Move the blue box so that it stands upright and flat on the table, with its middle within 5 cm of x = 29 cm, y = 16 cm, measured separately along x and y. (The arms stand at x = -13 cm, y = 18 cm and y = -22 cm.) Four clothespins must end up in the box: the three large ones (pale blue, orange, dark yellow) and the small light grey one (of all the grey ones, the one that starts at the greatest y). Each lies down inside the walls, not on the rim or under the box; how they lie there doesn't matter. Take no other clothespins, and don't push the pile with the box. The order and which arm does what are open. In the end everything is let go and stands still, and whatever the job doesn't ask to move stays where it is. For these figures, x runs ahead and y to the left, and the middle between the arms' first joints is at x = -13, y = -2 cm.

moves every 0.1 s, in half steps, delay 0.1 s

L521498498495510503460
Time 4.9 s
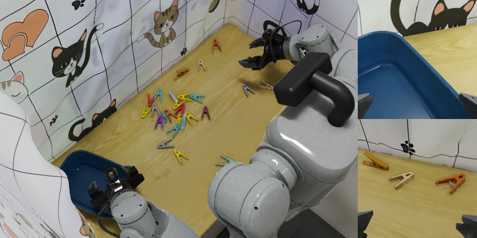C559 R556746465429559538547500588079e637731375 L451749356460561568586500551079e545729274

L545496494492520506460
L565498489484530512470
L577504484479534517490
L561510490481530518500
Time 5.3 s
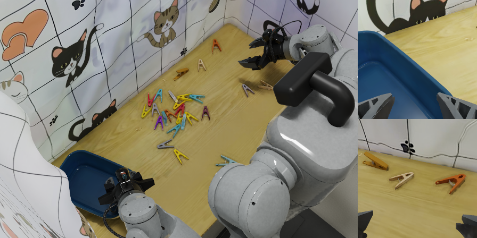C559 R556746465429559538547500588079e637731375 L460748354467564569593509536038e547725268

L543516495483524516500
L523512500492512508500
L510504503
hold
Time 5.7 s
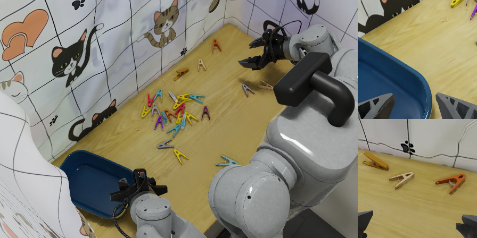C559 R556746465429559538547500588079e637731375 L467751353470567568595520523037e549719262

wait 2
L498516508
L498530516
L496546524498502499500
L493554527
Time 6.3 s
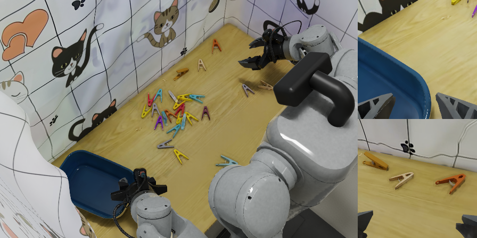C559 R556746465429559538547500588079e637731375 L467754355470567567595520523037e549720263

L492546523
L495534517
L497516510
L499506504
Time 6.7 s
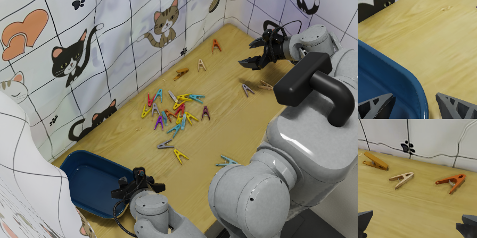C559 R556746465429559538547500588079e637731375 L466762359470568567596520522037e546722265

hold
hold
L500500500500502500463
L500500500500502500463
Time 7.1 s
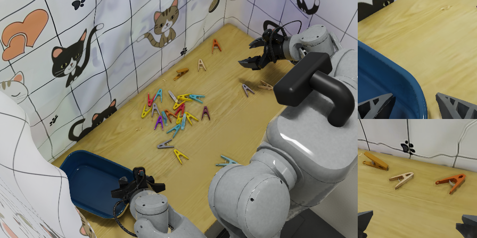C559 R556746465429559538547500588079e637731375 L466763360471568567596520522023e546723265

L500500500500500500477
L500500500500500500490
L500500500500500500490
L500500500500500500490
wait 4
L505484504500506500490
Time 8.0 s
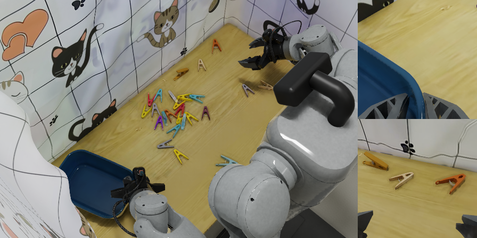C559 R556746465429559538547500588079e637731375 L465763360471568567596520521011e545722265

L511468507500510500490
L520464518499522502490
L527470524501534502491
L534480528501538502491
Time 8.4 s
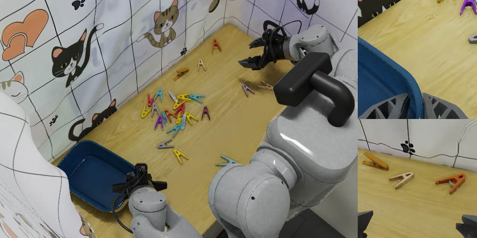C559 R556746465429559538547500588079e637731375 L469758362480568570598519510010e541721263

L536492528499536504491
L541500532499538502491
L539504531501538502491
L532514525501538502491
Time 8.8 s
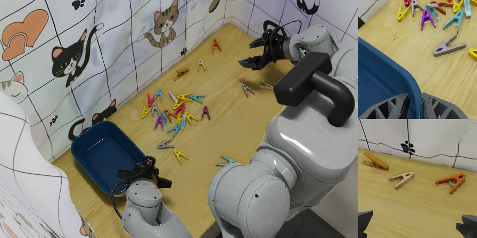C559 R556746465429559538547500588079e637731375 L477757368498568574596521483010e531720261

L531522523500538500491
L517526513500524500491
L506526508500510500491
L503516503
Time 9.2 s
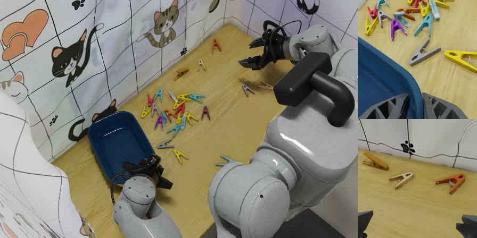C559 R556746465429559538547500588079e637731375 L482761371513568572591521464010e523719261

L499504502
hold
hold
R487504524500506500473 L500502500500500500521
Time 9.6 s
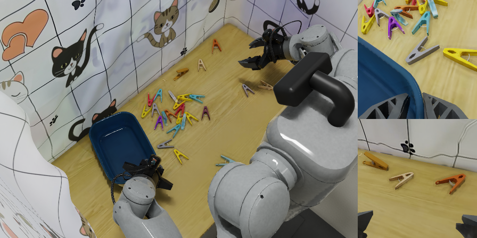C559 R556746465429559538547500588079e636732375 L482762372514568572590521463010e522720262

R477510546501510502473 L500502500500500500521
R460534572502520501484 L498480499500500500517
R453558591499532498500 L497456497
R447564581494534498500 L480426482501486498500
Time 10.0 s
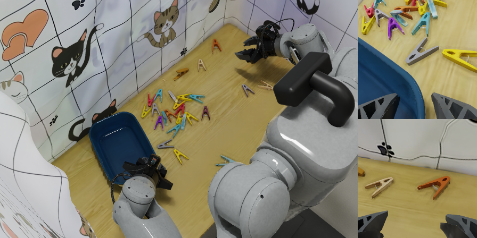C559 R551754479437560549561498579053e627736380 L482759371514568572591520463029e523719261

R450560569493534496500 L464410465502470494500
R462548548491526495500 L446430446507452489500
R467534530493520496500 L437454435510438486500
R483514516497512497500e452504500 L433474428511430484500
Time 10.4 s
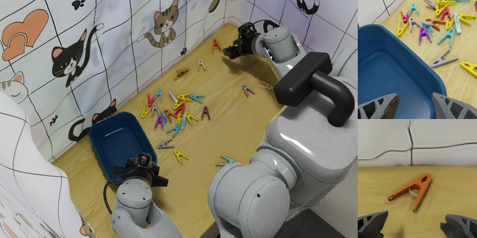C559 R545764490451565558576499565053e611739384 L473745362496564576599514494029e532720261

R487502501 L434480430512430485500
L436486431514434487500
L436488429515438490500
L449494443510456492500
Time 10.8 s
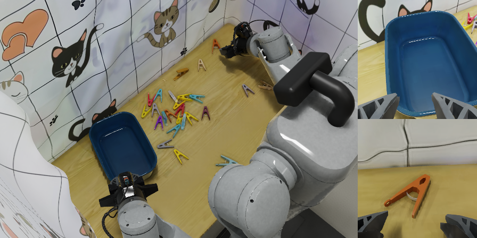C559 R544765490452565558577499564053e606740384 L459742348466559573591503541029e549723267

L462496458507474496500
Re487500494 L481498480504488499500
Re487500494 L492500492
hold
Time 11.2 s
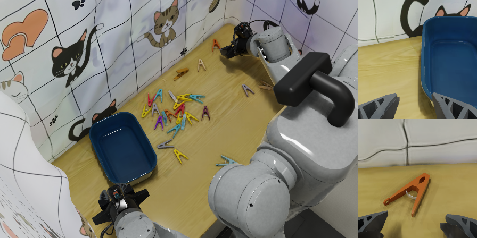C559 R544765490452565558577499564053e606740383 L455742343458557571586500551029e554725272

hold
hold
hold
hold
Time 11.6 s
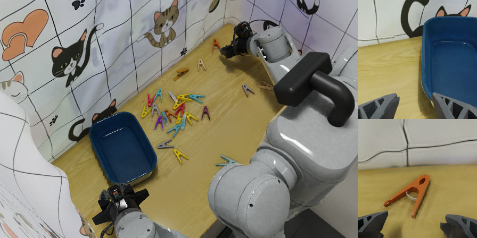C559 R544764490452565558577499564053e605740383 L454742343458557571586500551029e554725272

hold
hold
hold
R482512512500496500500
R467522524500494500500
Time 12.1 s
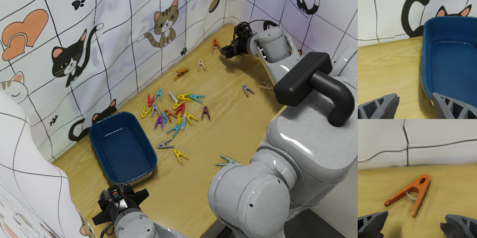C559 R543765491451565558576499565053e604740385 L454742343458557571586500551029e554725272

R463532529500494500500
R464534532
R472534528
R475528522
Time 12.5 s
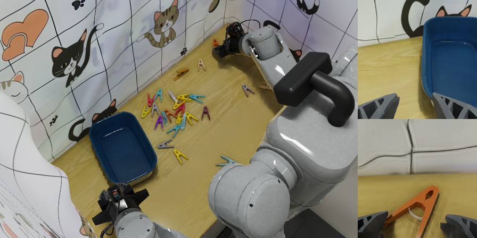C559 R536771497449565557574499567053e601740389 L454741343458557571586500551029e554725272

R485522517
R491516512
R496508507e482498504
R499504502e486498498
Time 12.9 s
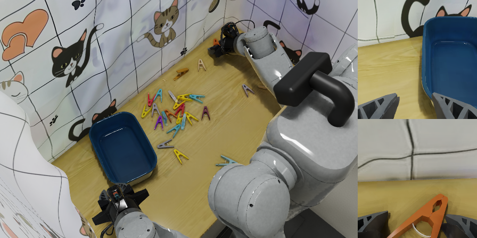C559 R533774500449565557574499567053e598739392 L454741343458557571586500551029e554725272

R499504498
hold
hold
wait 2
R500502500498498499460
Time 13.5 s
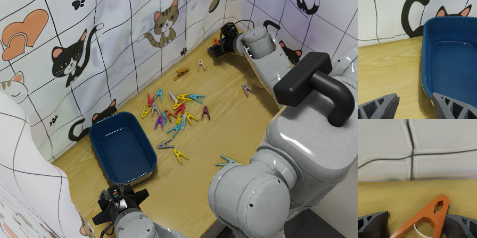C559 R533774500449565557574499567052e596739391 L454741343458557571586500551030e554725272

R500502500498498499460
R504502501500500500461
R502502499500500500468
R501502498500500500468
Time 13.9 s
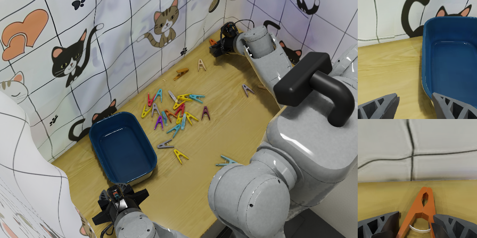C559 R533774500449565557574500567033e597739392 L454741343458557571586500551030e554725272

R501502498500500500468
R499476496
R496448493
R474412474505484504490
R457392453508470508490
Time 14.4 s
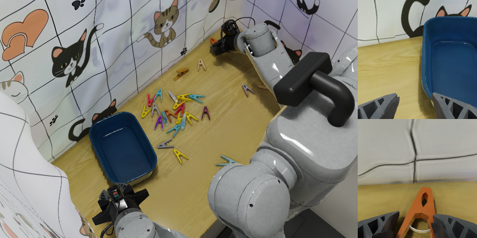C559 R531766497447565554571501570032e599739393 L454741343458557571586500551030e554725272

R443402428509454511490
R435420412509442511490
R431442403508440508490e533496523
R428452398506444508490e513494520
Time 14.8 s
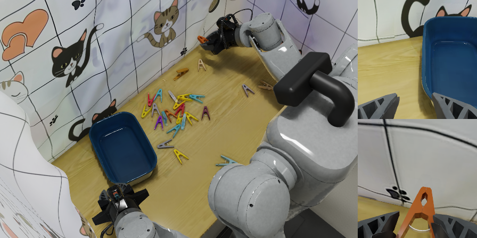C559 R520751482428559536546502589032e606738397 L454741343458557571586500551030e554725272

R421460394502450507490
R419462393502454507490
R418470391501456504490
R418474391500460500490
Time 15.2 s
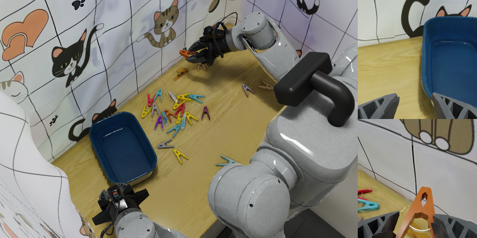C559 R505745460417555509512503599032e607738401 L454741343458557571586500551030e554725272

R418480391501464498490
R418482389502466499490
R417486386501468496490
R417488386502468494490e432492506
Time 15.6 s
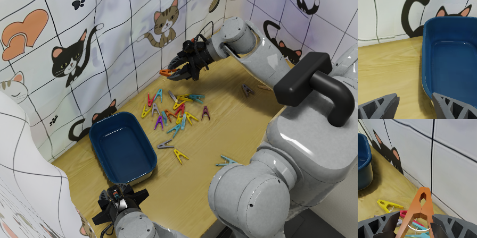C559 R489743438419557488488503599031e600736405 L454741343458557571586500551030e554725272

R417492386502468492490e424488504
R416494384502470492490
R417504386503470488490
R419510387504470486490
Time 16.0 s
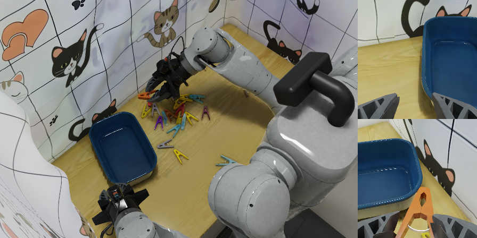C559 R474743415427563473468505595031e586734406 L454741343458557571586500551030e554725272

R420522391509472484490
R422532392509474482490
R429554402512478480490
R437572412512480480490
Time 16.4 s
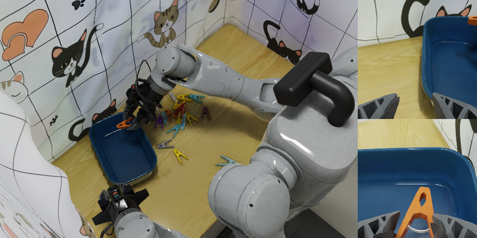C559 R458750394442573464453506588031e570727405 L454741343458557571586500551030e554725272

R455582436508488488490
R470584459503496497490
R487572480
R497556487
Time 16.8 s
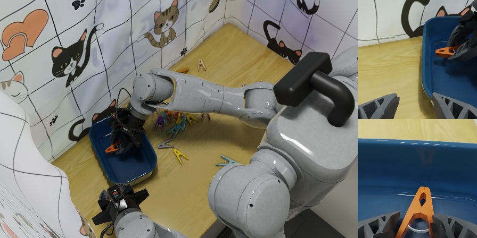C559 R450767383449578464447505585031e560723398 L454741343458557571586500551030e554725272

R497524497
R499506498
hold
hold
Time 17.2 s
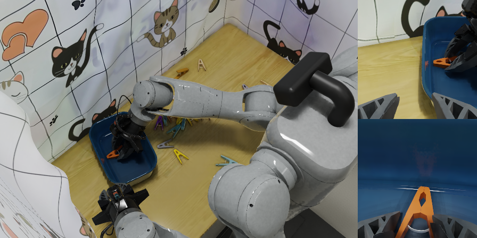C559 R450772382450578463447506585031e560723396 L454741343458557571586500551030e554725272

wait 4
R498498499500498500514
R500498500500498500512
R501478502500500500510
R505460505
R523432529
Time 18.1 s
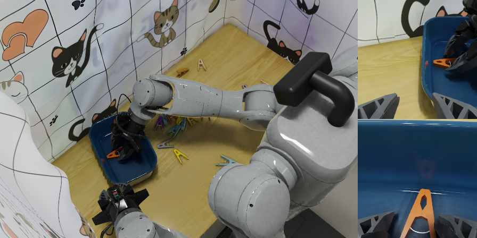C559 R450769382450578463447506585042e560723397 L454741343458557571586500551030e554725272

R540416552502502501500
R556424584503506505500
R569440596503506505500
R583462606501508504500
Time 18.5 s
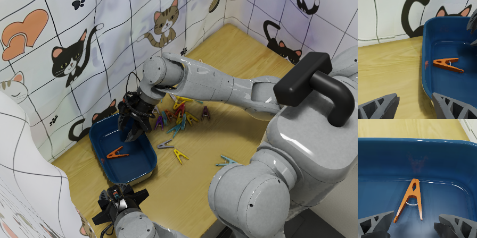C559 R459754393448578464448506585042e567725407 L454741343458557571586500551030e554725272

R585470608503508505500
R587484609501508502500
R587488609501508504500
R588494611501508504500
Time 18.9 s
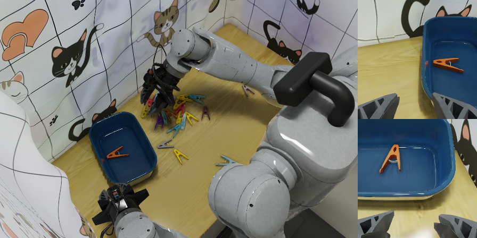C559 R478748416444576467453503588042e584726419 L454741343458557571586500551030e554725272

R590498610501508502500e591490547
R588502609501510502500e591484546
R589504613503512503500
R587508613501512504500
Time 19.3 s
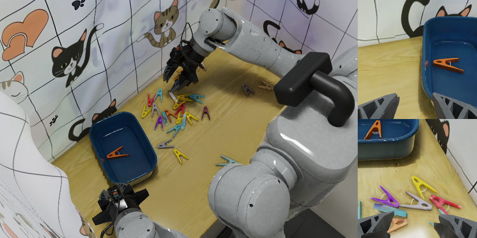C559 R493747435440574470457502590042e599725426 L454741343458557571586500551030e554725272

R587512613498512506500
R584524612498516506500e574478516
R579530613500518506500e571478513
R561548597501518504500
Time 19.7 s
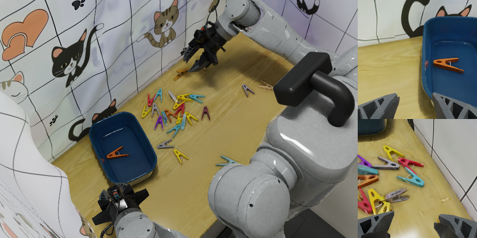C559 R511750459433570476466499594042e613723428 L454741343458557571586500551030e554725272

R539558577500518508500
R512556539498514506500
R496550514497510503500
R492526500
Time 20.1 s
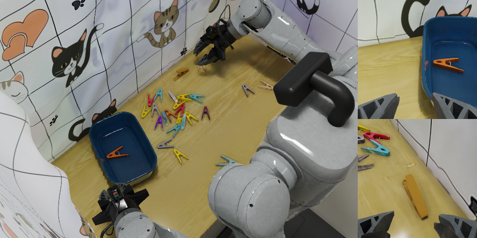C559 R515759469428567483475497597042e617723426 L454741343458557571586500551030e554725272

R498512499
hold
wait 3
R486514496
R475528491500502500500
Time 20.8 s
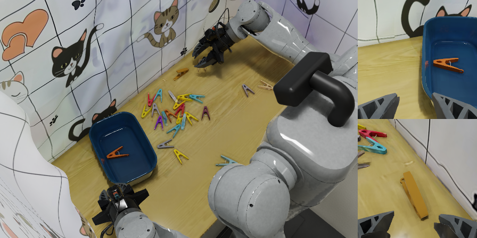C559 R513762469427567484476498597042e616725425 L454741343458557571586500551030e554725272

R461540485
R454544487
R458536488
R465530491
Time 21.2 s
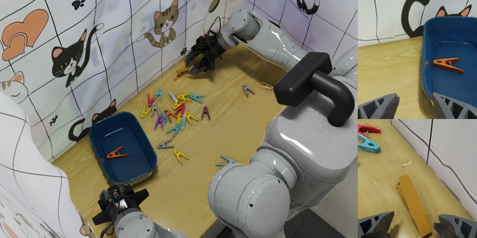C559 R506769467427567484477498597042e610727424 L454741343458557571586500551030e554725272

R474520495
R481516495
R490506499
R496502499
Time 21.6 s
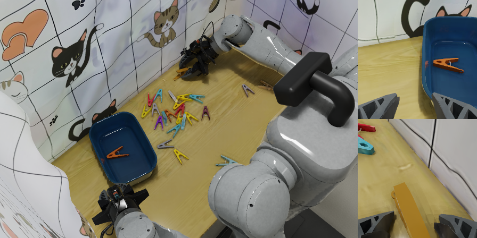C559 R501773466427566484477498597042e606727423 L454741343458557571586500551030e554725272

hold
hold
hold
R500500500500502500460
R500500500500502500460
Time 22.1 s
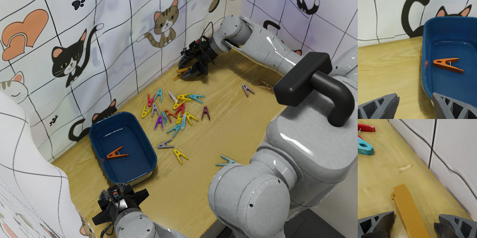C559 R501773466427566484477498597035e606727423 L454741343458557571586500551030e554725272

R501502498500500500473
R502502501500500500489
R502502501500500500490
R502500501500500500490
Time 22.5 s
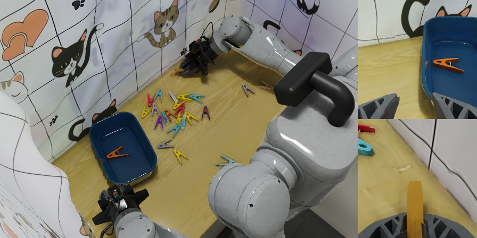C559 R501773466427566485478498597012e606727423 L454741343458557571586500551030e554725272

R496476493
R491450487
R465426460502494507490
R443416435503492511490
R425422409503490511490
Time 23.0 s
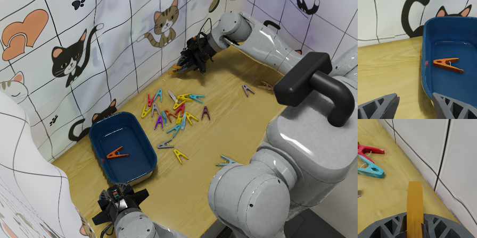C559 R497764461426565484476498597012e605728423 L454741343458557571586500551030e554725272

R419432401504490509490
R415442394504490507490
R413446393505490504490
R412452389506492502490
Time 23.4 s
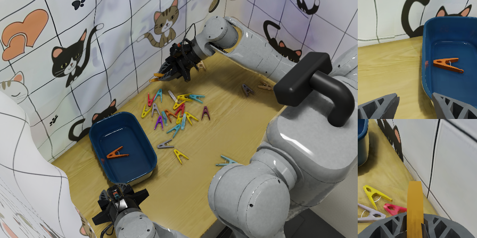C559 R482752442424562481471494596012e597730419 L454741343458557571586500551030e554725272

R412454391506492500490
R411464387507492496490
R408470388510492494490
R409490386511492491490
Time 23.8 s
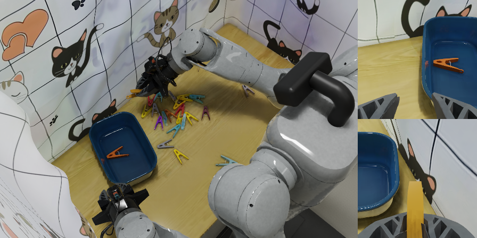C559 R462745418427566481467490594012e580728413 L454741343458557571586500551030e554725272

R412508389512492487490e401476446
R422544400511494484490e410478434
R431572404509496482490
R457594438508498488490
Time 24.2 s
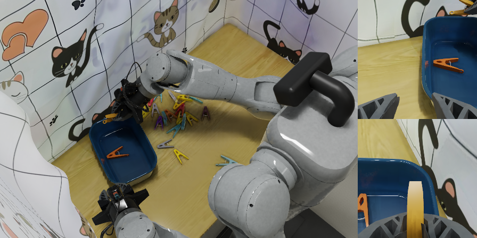C559 R446754399436575485463487592012e565725404 L454741343458557571586500551030e554725272

R473592462
R493582486
R501564490
R499530496
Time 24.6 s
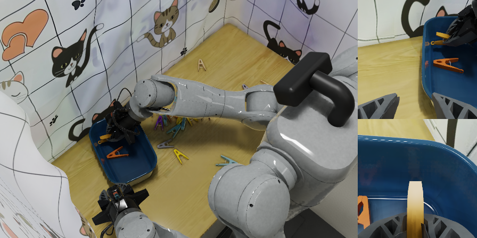C559 R443769394437576486462485591012e561724397 L454741343458557571586500551030e554725272

R501510496
R498496499
R498496499
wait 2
R498498499500500500521
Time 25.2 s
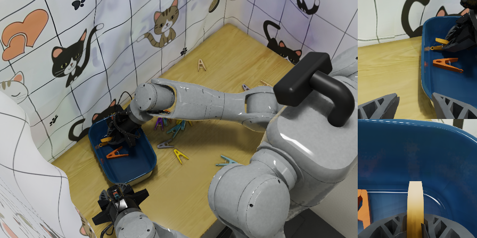C559 R443770394438577486462486591012e561725396 L454741343458557571586500551030e554725272

R498500499500500500521
R502478501500500500516
R508458502
R536428504498498508500
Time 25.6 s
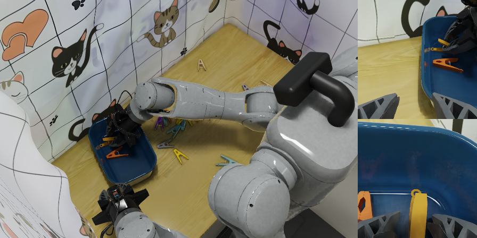C559 R444768393438577485462487592031e563725397 L454741343458557571586500551030e554725272

R565414503494498513500
R604434507489500516500
R626456503485500519500
R643486508486502513500
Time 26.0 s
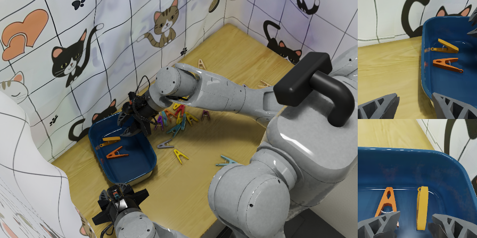C559 R462751394429568479463489592031e580732400 L454741343458557571586500551030e554725272

R645498506490502508500e642540466
R642514503489502501500e634526456
R639526500488504497500
R601550494493506488500
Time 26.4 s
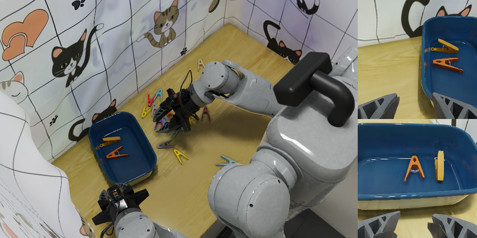C559 R486751395427564476464494593031e602739396 L454741343458557571586500551030e554725272

R563568490496506482500
R520562487500502485500
R497554489499500487500e485504471
R492528492e482504474
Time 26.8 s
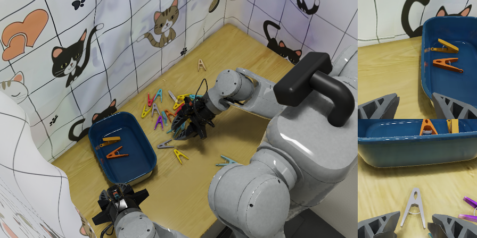C559 R496764394433571477466498594031e612739391 L454741343458557571586500551030e554725272

R495506495
hold
hold
R483518493
R466532489
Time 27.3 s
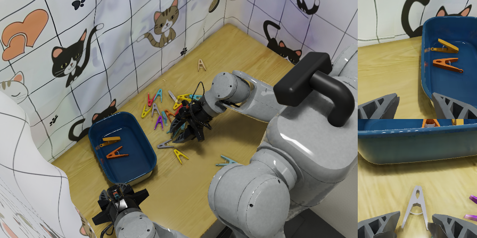C559 R495765393434571476466500594031e610739389 L454741343458557571586500551030e554725272

R459538483
R461538483e466502464
R470532488e473502464
R480522488
